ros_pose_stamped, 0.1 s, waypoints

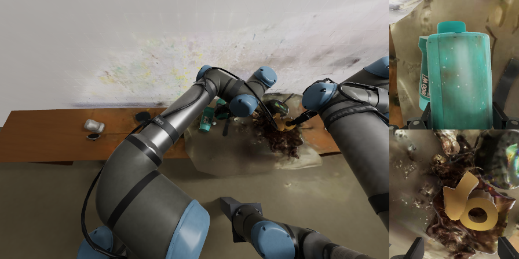R 469 -550 198, 0 2 -100, 49 -87 -1, 87. L 528 -196 127, 1 28 -96, -5 -96 -28, 68. Camera 226 -33 757, 34 -2 -94, -3 -100 1
right_pose: {position: {x: 0.4685, y: -0.5501, z: 0.1980}, orientation: {x: -0.967, y: -0.255, z: -0.003, w: 0.008}}
right_gripper: {position: 0.0869}
left_pose: {position: {x: 0.5283, y: -0.1960, z: 0.1266}, orientation: {x: -0.990, y: 0.025, z: 0.001, w: 0.141}}
left_gripper: {position: 0.0678}

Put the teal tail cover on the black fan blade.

right_pose: {position: {x: 0.4684, y: -0.5500, z: 0.1981}, orientation: {x: -0.967, y: -0.255, z: -0.005, w: 0.007}}
right_gripper: {position: 0.0876}
left_pose: {position: {x: 0.4953, y: -0.1041, z: 0.1233}, orientation: {x: -0.991, y: 0.018, z: 0.000, w: 0.133}}
left_gripper: {position: 0.0271}
